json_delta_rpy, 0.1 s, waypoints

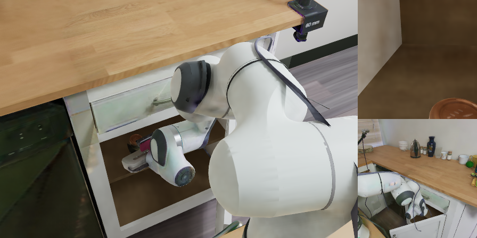R 672 24 -458, 89 14 -43, 16 -99 -1, 49. Camera -171 270 595, 61 -30 -73, -45 -89 0

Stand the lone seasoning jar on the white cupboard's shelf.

{"arm": {"position": {"x": 2.6, "y": 1.9, "z": 0.0}, "rotation": {"roll": -0.3, "pitch": 0.5, "yaw": 0.2}, "grip": 0.47}}
